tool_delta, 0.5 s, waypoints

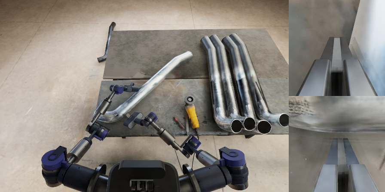R -190 1300 597, -56 68 47, 65 2 76, 0. L -91 1269 879, 60 67 43, 79 -43 -43, 0. Camera 1331, -2 85 53, 100 2 0

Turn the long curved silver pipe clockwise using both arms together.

R523482521497500502501 L496500490493496507500
